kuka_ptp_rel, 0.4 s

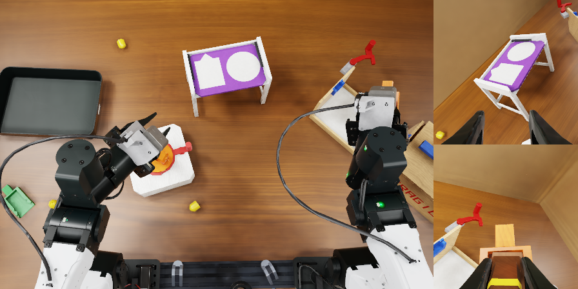R joints 4 50 28 6 30 -21, 319 -307 244, 87 -42 -25, -28 -84 46, 25. L joints -6 44 28 -2 29 35, 279 132 243, 76 -59 -27, -65 -64 -41, 36. Camera 29 22 903, 30 0 -95, -1 -100 0

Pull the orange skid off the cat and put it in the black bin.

R: PTP_REL {A1 -0.81, A2 -8.41, A3 -2.67, A4 -1.01, A5 -7.47, A6 -13.47}
R: GRIP(7.1)
L: PTP_REL {A1 -2.96, A2 7.54, A3 -3.77, A4 18.25, A5 7.25, A6 7.38}
L: GRIP(36.3)
